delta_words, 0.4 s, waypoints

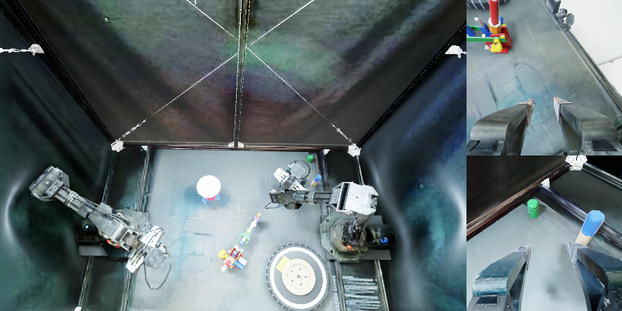R 319 1133 462, 63 46 62, 71 -1 -71, 41. L -223 1016 96, 46 84 -27, -53 1 -85, 22. Camera 1238, 2 90 44, 100 -2 0

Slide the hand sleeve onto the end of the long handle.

R right 53 down 47 away 100 tipnear 2 cw 16 tipleft 3 open 1 L tipaway 0 open 1
